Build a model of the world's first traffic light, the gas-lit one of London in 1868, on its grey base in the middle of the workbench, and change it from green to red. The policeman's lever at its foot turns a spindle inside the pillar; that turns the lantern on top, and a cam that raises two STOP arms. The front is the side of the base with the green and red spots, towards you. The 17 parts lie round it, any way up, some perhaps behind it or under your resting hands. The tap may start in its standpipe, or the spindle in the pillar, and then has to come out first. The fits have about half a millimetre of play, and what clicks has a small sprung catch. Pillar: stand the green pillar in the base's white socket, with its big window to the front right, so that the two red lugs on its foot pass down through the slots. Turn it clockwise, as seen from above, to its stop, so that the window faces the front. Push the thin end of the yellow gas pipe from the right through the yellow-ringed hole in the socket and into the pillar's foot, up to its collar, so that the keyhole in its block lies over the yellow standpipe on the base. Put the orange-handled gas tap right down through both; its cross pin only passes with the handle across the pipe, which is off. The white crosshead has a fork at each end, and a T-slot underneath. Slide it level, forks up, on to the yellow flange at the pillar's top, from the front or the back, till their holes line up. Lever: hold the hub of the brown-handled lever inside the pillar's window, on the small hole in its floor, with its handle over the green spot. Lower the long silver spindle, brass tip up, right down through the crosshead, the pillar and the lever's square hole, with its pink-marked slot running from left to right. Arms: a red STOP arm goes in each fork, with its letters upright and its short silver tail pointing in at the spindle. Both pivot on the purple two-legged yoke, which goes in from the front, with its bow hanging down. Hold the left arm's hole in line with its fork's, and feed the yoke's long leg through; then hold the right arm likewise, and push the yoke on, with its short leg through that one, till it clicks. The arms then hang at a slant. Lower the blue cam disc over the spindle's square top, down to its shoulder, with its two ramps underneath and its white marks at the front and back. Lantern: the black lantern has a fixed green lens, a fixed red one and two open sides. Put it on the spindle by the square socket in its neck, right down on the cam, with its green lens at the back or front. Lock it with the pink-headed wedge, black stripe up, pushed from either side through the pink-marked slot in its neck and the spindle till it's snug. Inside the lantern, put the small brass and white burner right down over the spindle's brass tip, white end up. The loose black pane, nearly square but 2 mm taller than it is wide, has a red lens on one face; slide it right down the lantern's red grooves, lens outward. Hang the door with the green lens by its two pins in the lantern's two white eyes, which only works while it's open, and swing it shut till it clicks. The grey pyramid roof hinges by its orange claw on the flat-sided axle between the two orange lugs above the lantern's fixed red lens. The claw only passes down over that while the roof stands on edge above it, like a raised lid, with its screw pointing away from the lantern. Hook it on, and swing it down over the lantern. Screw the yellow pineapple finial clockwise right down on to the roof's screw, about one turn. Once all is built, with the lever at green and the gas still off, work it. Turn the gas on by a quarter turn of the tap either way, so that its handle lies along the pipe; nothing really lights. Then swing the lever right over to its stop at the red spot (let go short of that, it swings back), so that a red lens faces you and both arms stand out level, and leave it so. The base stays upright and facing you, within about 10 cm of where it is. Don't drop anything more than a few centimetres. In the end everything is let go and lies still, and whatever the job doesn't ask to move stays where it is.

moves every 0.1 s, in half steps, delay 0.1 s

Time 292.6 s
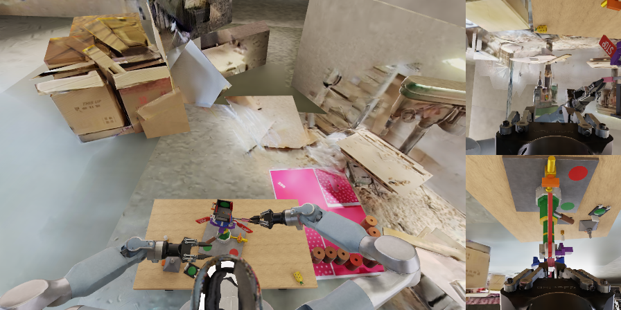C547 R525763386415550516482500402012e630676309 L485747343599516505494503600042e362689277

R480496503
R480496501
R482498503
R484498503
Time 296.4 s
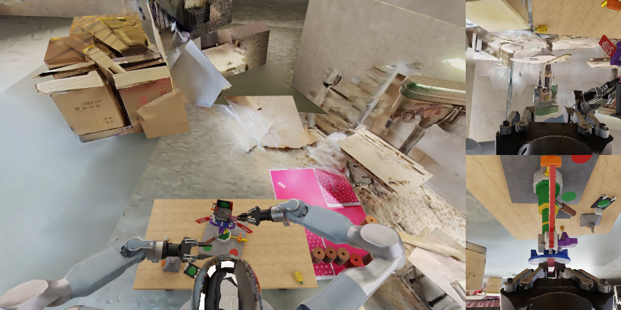C547 R510763388415551514483499401012e623675319 L485747343599516505494503600042e362689277

R488500500
R488500502
R486500502
R486500502
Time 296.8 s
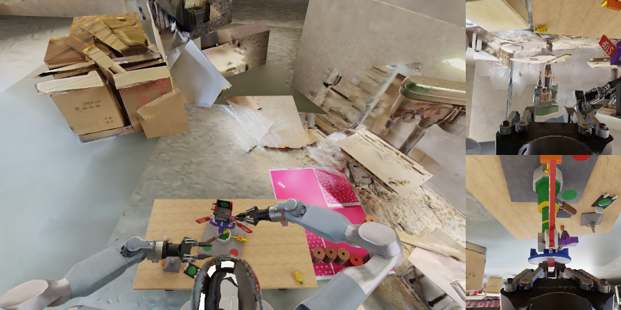C547 R508763389415551514483499401012e622675321 L485747343599516505494503600042e362689277

R488500502
R488500502
R486500502
R500500500
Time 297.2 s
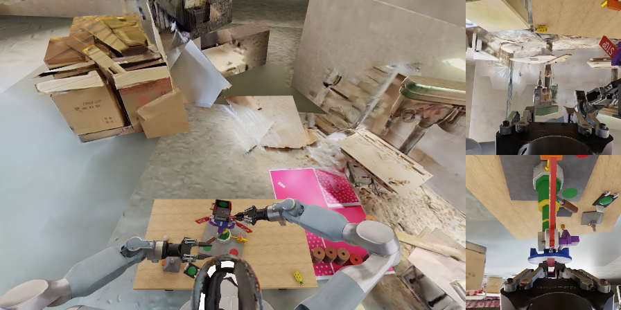C547 R506763389415551514483499401012e621675322 L485747343599516505494503600042e362689277

R500500500
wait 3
R502500500
R508500499
R506500499500500500514
R504500499500500500512
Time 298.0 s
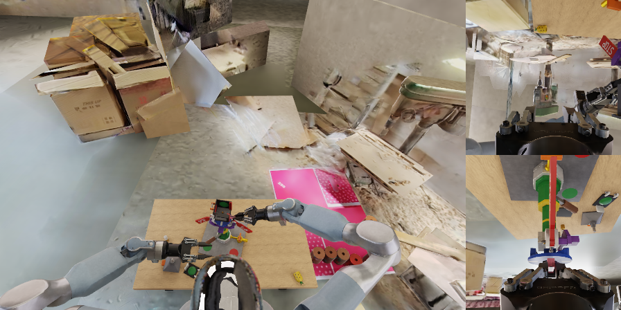C547 R507763389415551514483499401012e621675322 L485747343599516505494503600042e362689277

R502500500500500500509
hold
hold
hold
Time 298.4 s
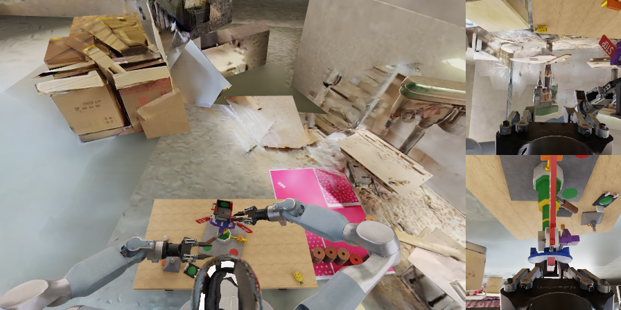C547 R507763389415551514483499401022e622675321 L485747343599516505494503600042e362689277

hold
R516492497 L478518512500502510500
R530484495 L456534526501504520500
R538480496 L446538539504502524500
R522488496 L466522528502500514500
R519480491 L468522526502502514500
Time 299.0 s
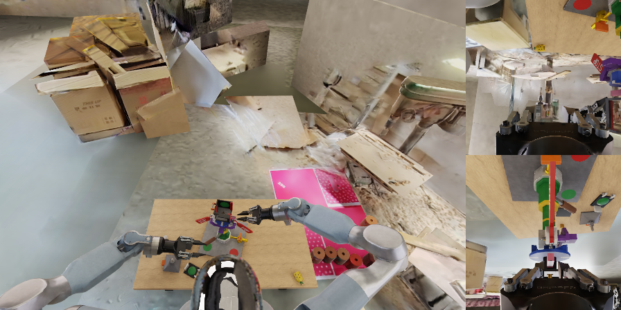C547 R512759389415550514483499401022e625674317 L477753347596527503496502600042e362688278

R525468482 L456536528503504520500
R532458483 L445538537504504524500
R518476489 L465522524502502514500
R514468486 L468520526502500514500
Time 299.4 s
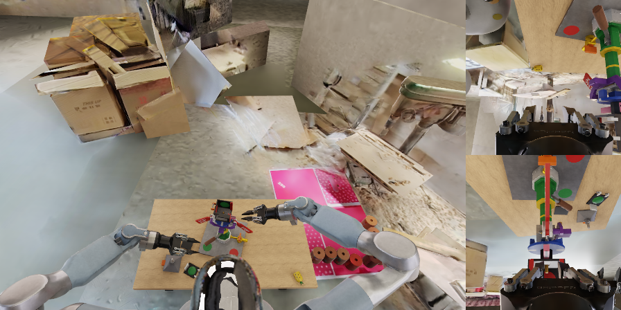C547 R517753386415551514483499401022e629673310 L469760351592540501499501600042e363687280

R520452472 L456534528501504520500
R522436472 L447538537504504522500
R513458480 L464522528502502514500
R513460480 L465524524500502514500
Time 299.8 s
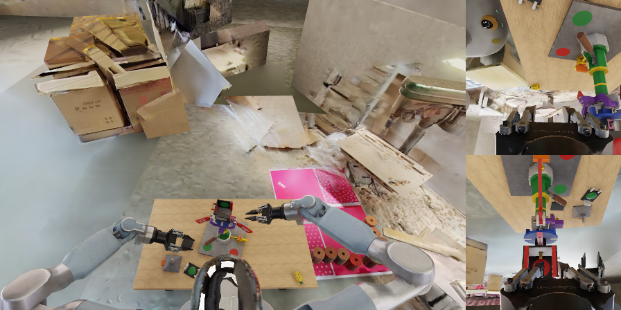C547 R521744381415551514483499401022e633672301 L461766356586551499501500600042e363686284

R520450472 L456534528501502520500
R522436472 L447538535504502522500
R511456482 L465524524502502514500
R511456482 L465524522500502514500
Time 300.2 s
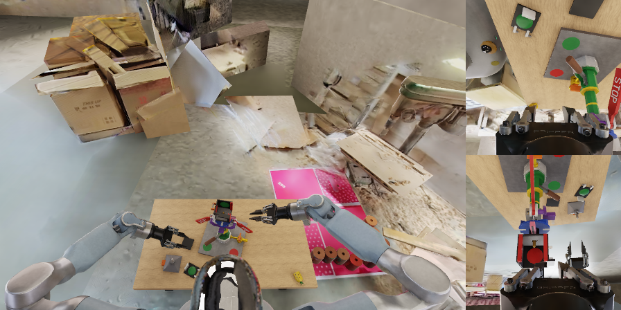C547 R525734376415551514483498401022e636673292 L453772362579561498503498600042e364685288

R520448474 L454534526501504520500
R522432474 L447540533502504524500
R512454484 L465526522500502514500
R503482495 L463526522500502514500
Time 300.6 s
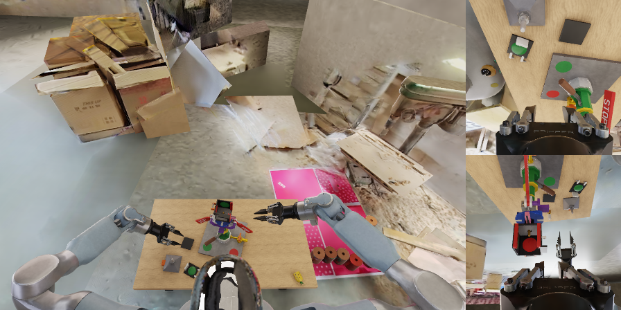C547 R528724371415551514483498401022e639675284 L445779366570571497506498600042e366684293

R500498498 L450536527501502520500
L445542534502502524500
L467524520502502514500
L467524522502502514500
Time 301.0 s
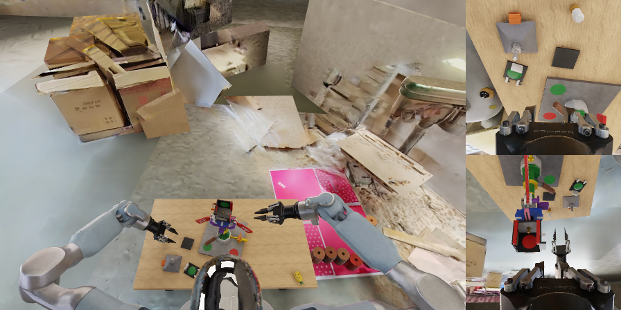C547 R528723371415551514483499401022e639676283 L436785371561579496509498600042e368683298

L452536528501504520500
L445542534502504524500
L464528518500500514500
L464526518500500514500e514490526
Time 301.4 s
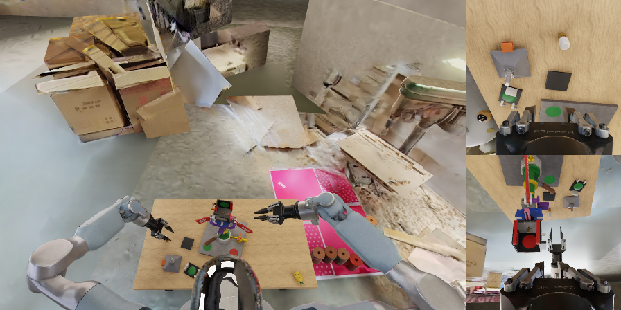C547 R528723371415551514483499401022e639676283 L428792377550587496512498599042e371682304

L452538526501502520500e520488537
L448536531502504522500
L465524520500502514500
L472522515500502510500
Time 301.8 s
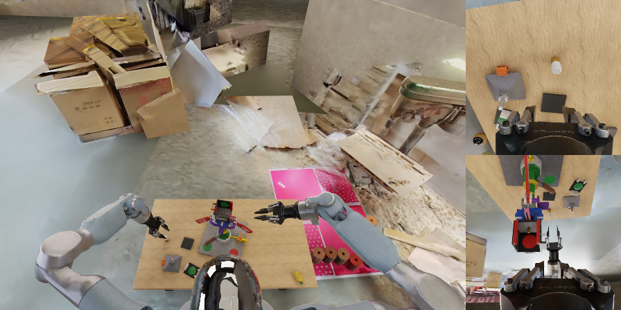C547 R528723371415551514483499401022e639676283 L420798381539592496514499599042e374680310

L468524515502502512500
L472522515502500512500
L477518510500500510500
L481514509499502508500
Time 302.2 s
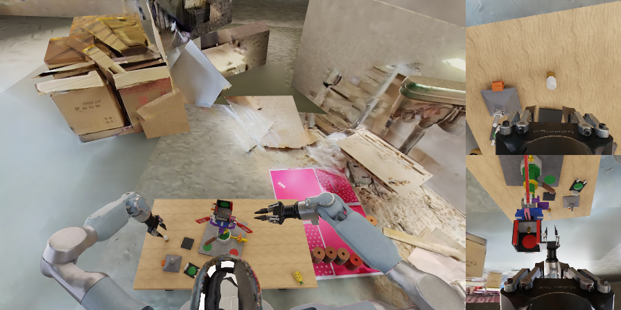C547 R528723371415551514483499401022e639676283 L415802384531595496516499599042e376680313

L483512507
L487510504501500504500
L487510504
L489510506501500504500e511490514
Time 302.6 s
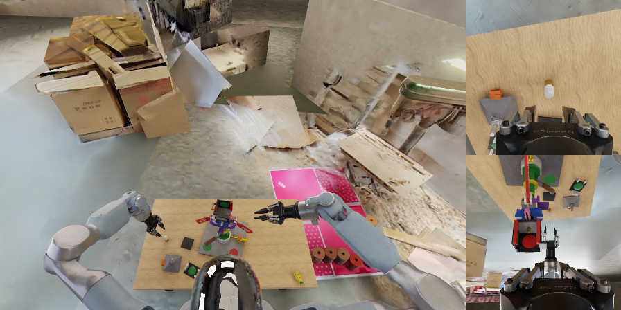C547 R528723371415551514483499401022e639676283 L413804386528596496516499599042e377680315

L488510504501500506500e512488514
L488506504
L492502503
L494502503
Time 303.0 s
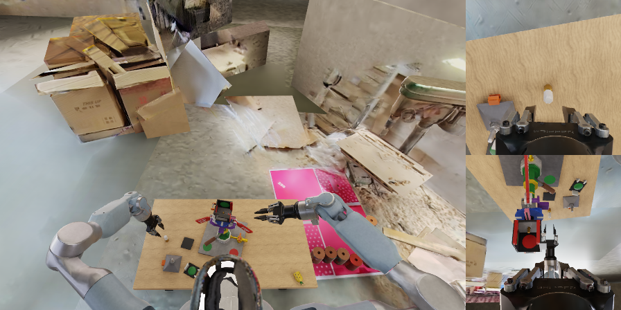C547 R528723371415551514483499401022e639676283 L411805387526597496517499599042e379679317

hold
hold
hold
L504524497
L510542496
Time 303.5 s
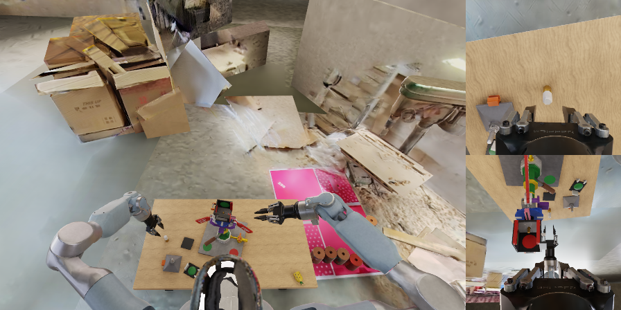C547 R528723371415551514483499401022e639676283 L411806387525597497516499599042e379680317

L509536492
L506530497
L504528499
L506524497e513506516
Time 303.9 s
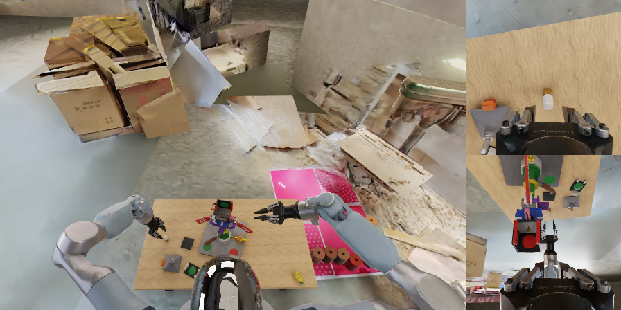C547 R528723371415551514483499401022e639676283 L412813386525597496517499599042e381682320

L506518499e513504516
L502516500
L502514500
L502510498
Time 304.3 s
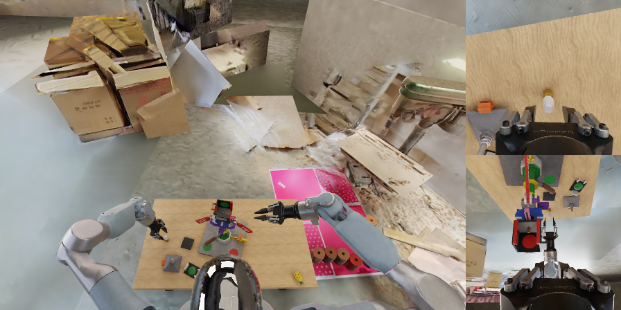C547 R528723371415551514483499401022e639676283 L413817386525597496517499599042e382683322

L502508500
L502510502
L502512500
L502512500
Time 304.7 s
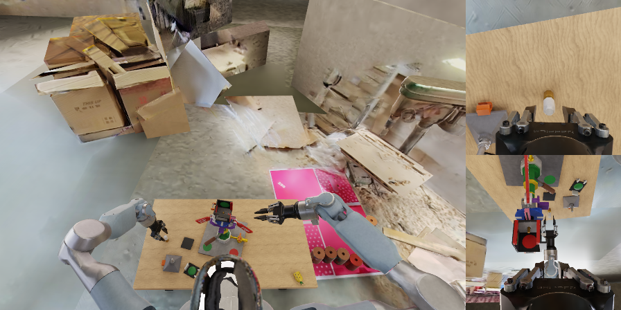C547 R528723371415551514483499401022e639676283 L414819386525597496517500599042e383685323

L502506500
L502502502498500500460
L502500502498500500460
L502500502500500500470
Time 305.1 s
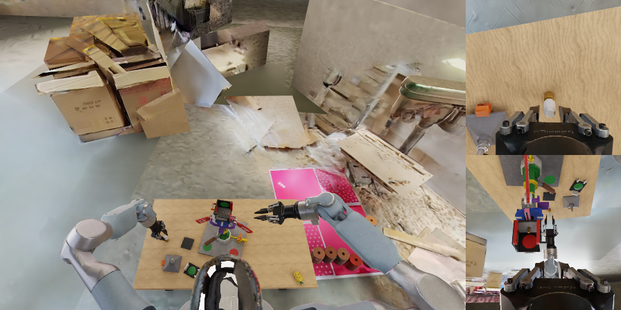C547 R528723371415551514483499401022e639676283 L414820386525597496517500599024e384685323

L500498500500500500484
L500498500500500500484
L502500500500500500484
L502500500
L500498500
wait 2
L502474500
L504448501
L523420506
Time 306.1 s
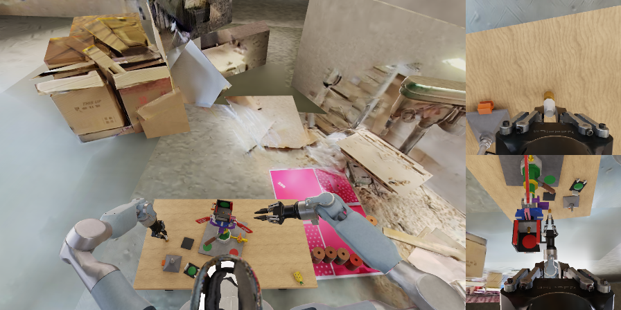C547 R528723371415551514483499401022e639676283 L414817386525597495517501599018e383683323

L543410505
L564402506
L570400507
L572398508
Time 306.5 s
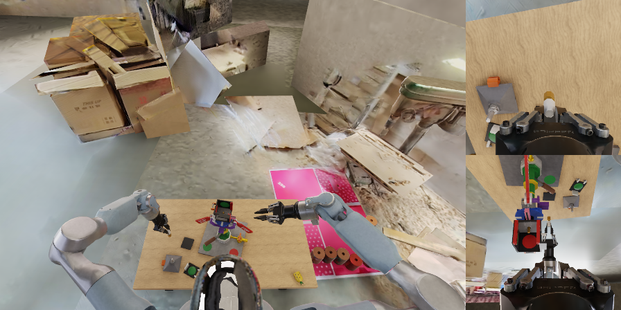C547 R528723371415551514483499401022e639676283 L423800386524597495516501599018e382674320

L572398508
L572398508e520440499
L572398508e524440500
L566400507
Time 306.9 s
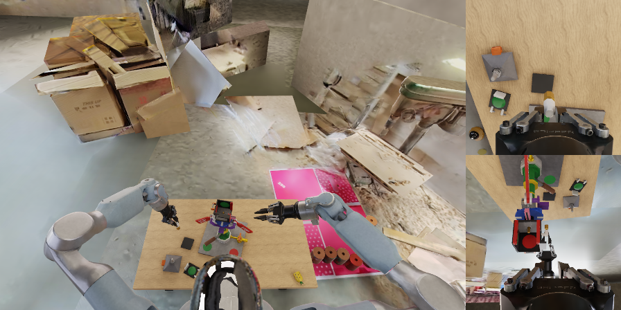C547 R528723371415551514483499401022e639676283 L437779387525597495516501599018e384664319

L568400507
L570398507
L568400507
L568400507
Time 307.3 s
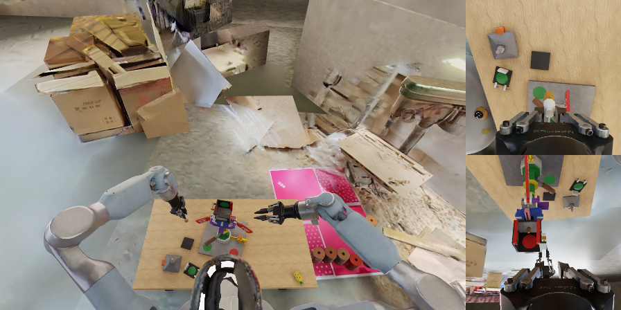C547 R528723371415551514483499401022e639676283 L450760388525597495516501599018e390654319

L568398509e543440501
L569398511e551438502
L563400512
L573412512
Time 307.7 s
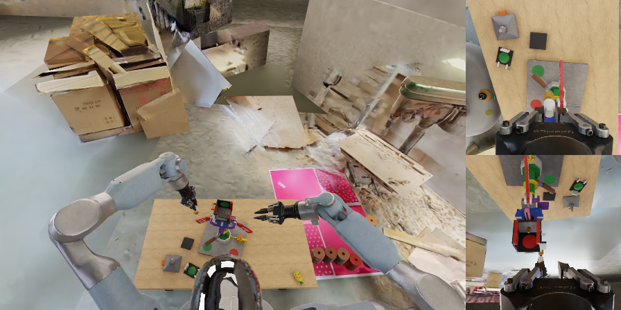C547 R528723371415551514483499401022e639676283 L464740389525597494517501599018e398644320

L587418512
L585454510e563464514
L577484510e560472516
L564502510
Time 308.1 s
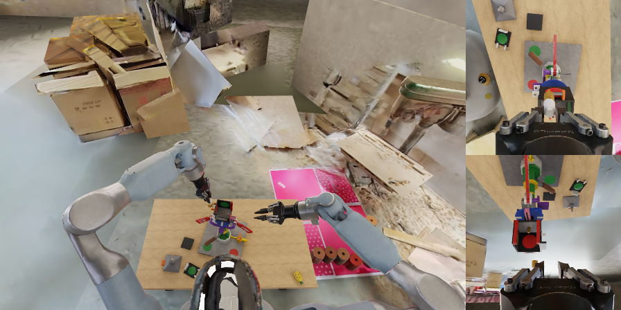C547 R528723371415551514483499401022e639676283 L482728390525597495517501599018e409637323

L540502508
L539518506
L544530507
L544532499
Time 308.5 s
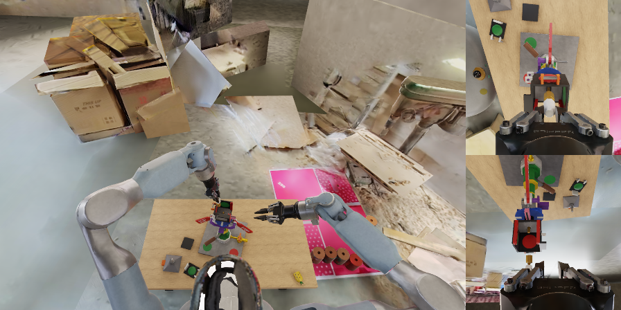C547 R528723371415551514483499401022e639676283 L491730392525597496517500599018e417636327

L522530500e518504511
L508530501e509504507
L500532500
L502520498
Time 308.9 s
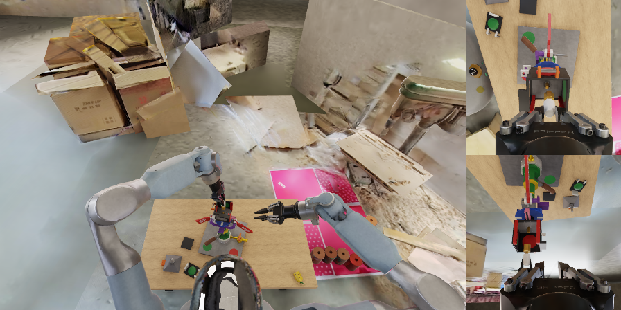C547 R528723371415551514483499401022e639676283 L495736392525597496517500599018e420637330

L502516498
L502516500
L500518498
L500514498
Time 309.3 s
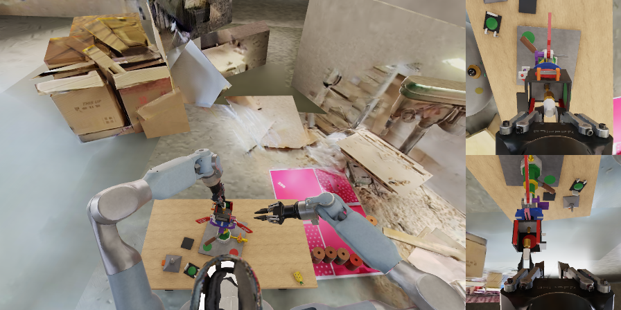C547 R528723371415551514483499401022e639676283 L495740392525597496517500599018e420639331

L500512498
L500514498
L500514498
L500510500
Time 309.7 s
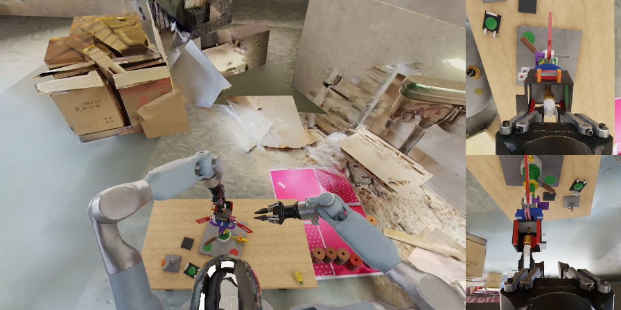C547 R528723371415551514483499401022e639676283 L496742392525597495517500599018e420640331

L498504500
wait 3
L498502500
L498504500
L498504498
